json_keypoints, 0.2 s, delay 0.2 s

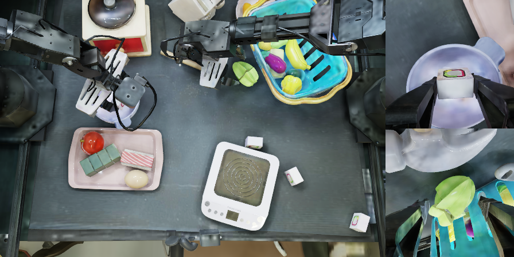R 91 -96 37, 5 -56 -83, 93 -28 25, 56. L -1 196 65, -10 -24 -96, -89 46 -2, 37. Camera -273 27 848, 25 -1 -97, 1 -100 1
{"right": {"points": [84.4, -28.9, 135.9, 55.7, -85.2, 27.0, 125.9, -106.6, 46.0]}, "left": {"points": [11.3, 224.9, 180.3, -26.3, 209.0, 63.9, 24.0, 182.6, 65.1]}}

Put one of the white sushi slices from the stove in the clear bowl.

{"right": {"points": [84.9, -35.1, 125.7, 55.4, -91.7, 17.0, 126.8, -113.1, 36.0]}, "left": {"points": [14.6, 227.9, 153.8, -20.1, 213.0, 37.2, 24.0, 190.2, 37.5]}}
